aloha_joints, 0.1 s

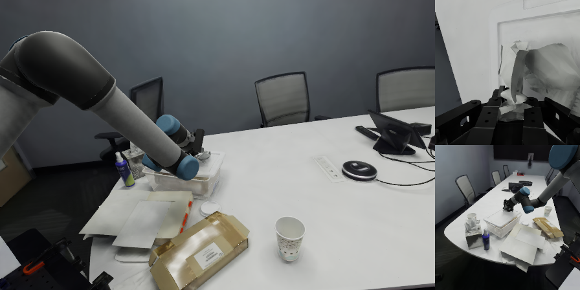R joints -190 -38 96 -188 -73 71, 795 66 165, 66 18 -73, -71 -19 -68, 5. Camera 120 -539 640, 72 52 -45, 54 -84 -10
[-3.321, -0.660, 1.676, -3.288, -1.270, 1.242, 0.06]

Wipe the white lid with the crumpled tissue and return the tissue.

[-3.283, -0.670, 1.694, -3.305, -1.295, 1.272, 0.00]
